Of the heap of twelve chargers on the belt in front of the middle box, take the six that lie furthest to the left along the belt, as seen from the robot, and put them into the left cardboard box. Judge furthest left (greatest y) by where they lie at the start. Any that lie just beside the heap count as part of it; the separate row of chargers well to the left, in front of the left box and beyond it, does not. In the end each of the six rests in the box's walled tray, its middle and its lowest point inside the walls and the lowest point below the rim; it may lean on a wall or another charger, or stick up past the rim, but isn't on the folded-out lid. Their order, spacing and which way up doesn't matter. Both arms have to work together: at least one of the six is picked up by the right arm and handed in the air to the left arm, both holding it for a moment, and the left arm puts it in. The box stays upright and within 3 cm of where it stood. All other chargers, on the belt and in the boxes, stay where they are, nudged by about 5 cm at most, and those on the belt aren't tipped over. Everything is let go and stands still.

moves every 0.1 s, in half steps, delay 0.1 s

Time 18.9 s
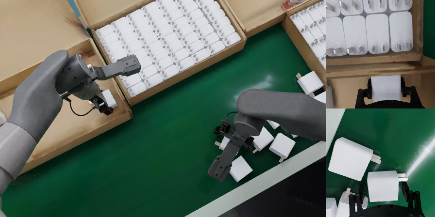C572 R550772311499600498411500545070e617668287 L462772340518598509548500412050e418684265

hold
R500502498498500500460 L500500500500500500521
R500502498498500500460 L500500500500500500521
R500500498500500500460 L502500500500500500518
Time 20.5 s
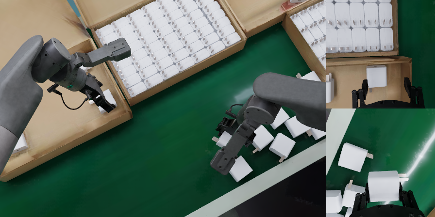C572 R545756310484598491414490550049e623663281 L465752337537593503551482416070e413679262

R458454516485522549490 L521448476480480447500
R457458511482520550490 L523450472480480447500
R454462513482522550490 L528454469480480447500
R455466511481522548490 L530458467480480447500
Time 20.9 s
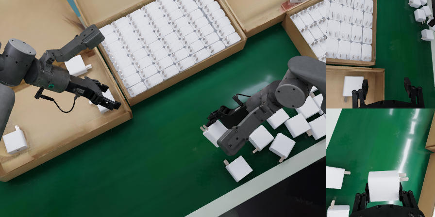C572 R535746312447584485431468564049e629664275 L471740332570571499549451428070e409682256

R453468509481520548490 L534464465480480447500
R453468511483520548490 L538464464480480447500e483532454
R453470509482520550490e503538490 L540470462480480447500e485534450
R451470509480520550490e499544494 L538474462479482449500
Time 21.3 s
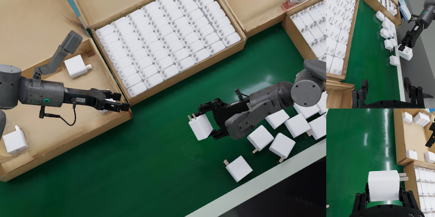C572 R524737313418556485455456578049e631669272 L479731326593537503533424444070e406690247

R449474506478522550490 L544478463480482447500
R447474504480520550490 L548478465480482447500
R447476502481518546490 L554486468482486458500
R447474504481518546490 L557492472487490468500
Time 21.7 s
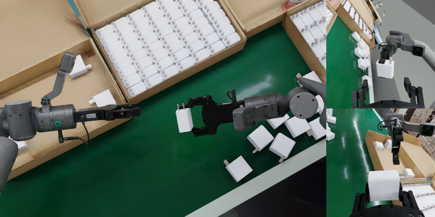C572 R513730315402520494485456589049e629677273 L489725319599502513507409458070e406699238

R448476500486512535490 L562494483494496483500
R452482499492506519490 L564500489
R472484501497504510490 L553494496
R492492501 L541496496e516522500
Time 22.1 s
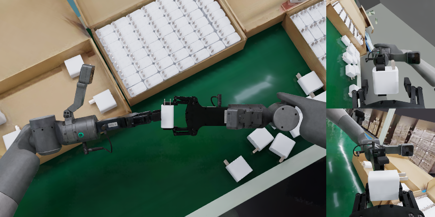C572 R503726316400499501501463593049e624684275 L501724316598493517499407462070e408704235

L520496498e510516497
L506498499
hold
hold
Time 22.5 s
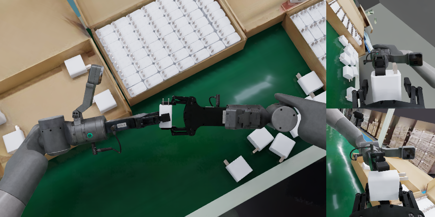C572 R503725316400498501502463593049e624685276 L505724316598492516499407462070e410707235

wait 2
L500500500500500500460
L500498500500500500460
L500498500500500500460
L500500500500500500460
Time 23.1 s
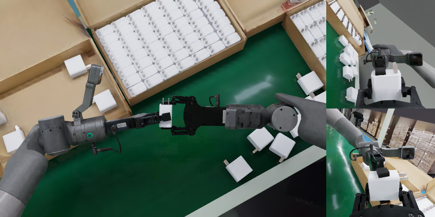C572 R503725316400498501502463593049e624685276 L505724316598492516499407462050e410707235

L500500500500500500460
L500500500500500500460
hold
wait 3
R500500500500500500523
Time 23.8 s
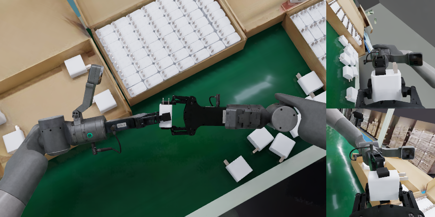C572 R503725316400498501502463593049e624685276 L505724316598492516499407462050e410707235

R500500500500500500523 L498500500
R520502498500500500520 L478500502
R542502499500500498505 L456500501500500502490
R557512494500498482500 L437504507506504517490
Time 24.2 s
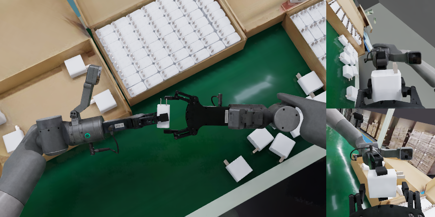C572 R505724316400497501502462593070e626683274 L502724316598492516499407462050e409705235

R562516487501496470500 L428504510511510529490
R564512485504494460500 L424500516516512540490
R562518481505492452500 L424504518519516546490
R561516478507492453500 L425502522521516549490
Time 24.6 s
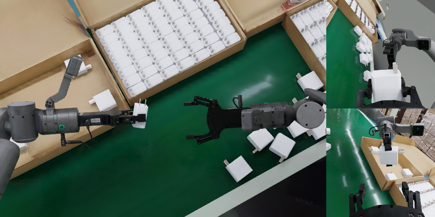C572 R518728313402522497489463592070e633675267 L488727317599515508517413454050e405697237

R559518476505492452500 L427504524521516549490
R555520474505492450500 L429508524521516549490
R553520474507492451500 L431512527519516548490
R553522474507492453500 L431516527519518548490
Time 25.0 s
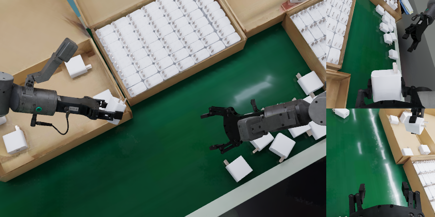C572 R530734307417556493470467590070e638667260 L473730321587550501540431439050e403686243

R553524474505492452500 L435518527521518551490
R549526471505490450500 L439524526521518549490
R547528471505490450500 L443526524519518548490
R543532471505492452500 L447536522519518548490e504454521
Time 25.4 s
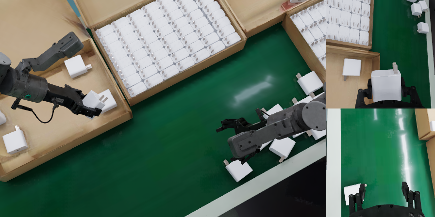C572 R542741301444583492455478586070e639665258 L458737326562578500552459425050e403677248

R541536470505492452500e487512529 L451542523519518548490e504460519
R538540468503490452500e480516540 L456552517517518550490
R532546467501490456500 L470556515517518546490
R523550474501494468500 L485556506511514531490
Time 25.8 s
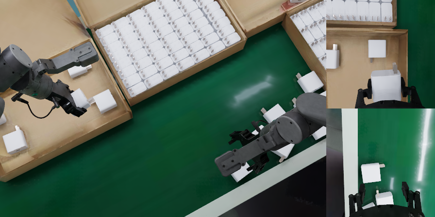C572 R551749296477597493444493583070e636666264 L447747331530595506552490415050e404672252

R514550479500496480500 L494554501506508519490
R509530487497498490500 L498534498503504508490
R505512492 L504512496
R502504498 L502500500
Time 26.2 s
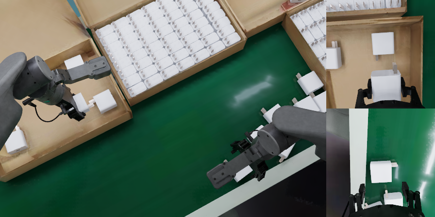C572 R554756293490599493442500581070e633668270 L446756331518598509548500412050e405673253

R502502498
hold
R502502498
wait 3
R502526498 L500524500
R502550498 L500548500
R502564496 L500568496
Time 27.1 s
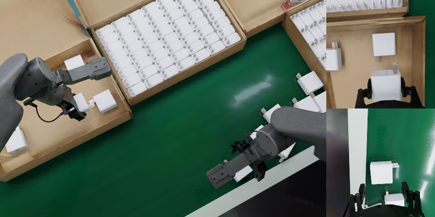C572 R554759293490599493442500582070e632669270 L446758332518598510547500412050e406675254

R500568498 L500572496
R500554496 L500558496
R500536496 L500540496
R500518500 L500518498
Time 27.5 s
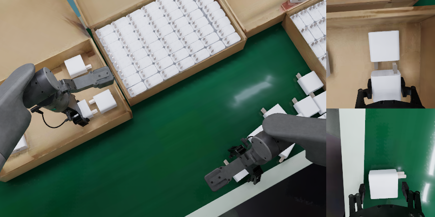C572 R555771292491599493442501582070e630673272 L446771331518598510547500412050e407680255

R500506500 L500506498
hold
hold
hold
R498500502502500500460 L500502500500500500521
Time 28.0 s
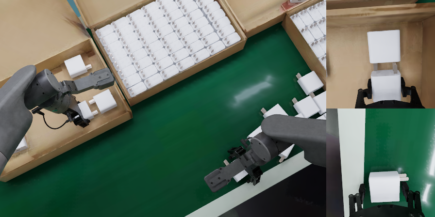C572 R555772292491599492442501582070e630674272 L446772331518598510548500412050e408681255

R498500502502500500460 L500502500500500500521
R498498500500500500460 L500500500500500500518
R500498500500500500460
R500500500500500500460
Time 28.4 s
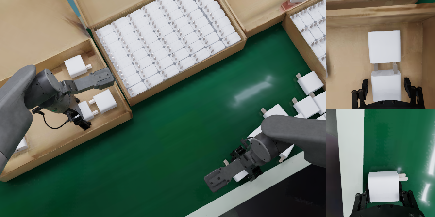C572 R555773293491599493442500582049e630674272 L446772331518598510548500412070e408681255

R500500500500500500460
hold
R500476500 L500478500
R500454500 L500456500
R493434509502500504490 L500434502498498498500
